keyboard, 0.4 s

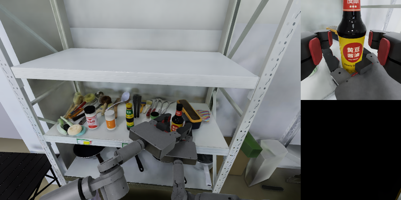R 180 593 728, 15 2 99, 99 1 -15, 106. L 157 492 617, 64 21 74, 75 5 -66, 106. Base. Camera 625, 1 50 87, 100 -1 0

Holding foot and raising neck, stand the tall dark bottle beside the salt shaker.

R> x1 L> a6 s3 x1
